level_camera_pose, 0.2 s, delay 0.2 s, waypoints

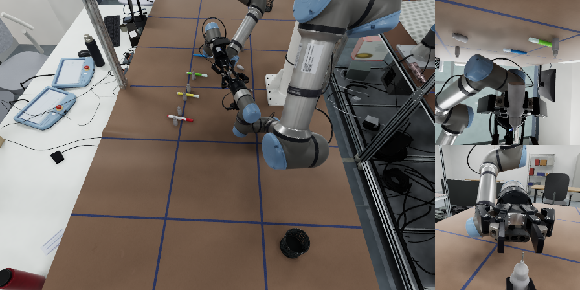R 51 845 1027, 28 36 -89, -95 0 -30, 20. L 59 797 1003, -29 4 95, -96 2 -30, 40. Camera 1006, 0 82 57, 100 0 0
R513711507528536411405500470020 L515699501471504595404502470040

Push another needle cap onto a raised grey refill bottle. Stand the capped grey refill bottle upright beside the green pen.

R513710507518541411402502481000 L515698501470503595405501470040
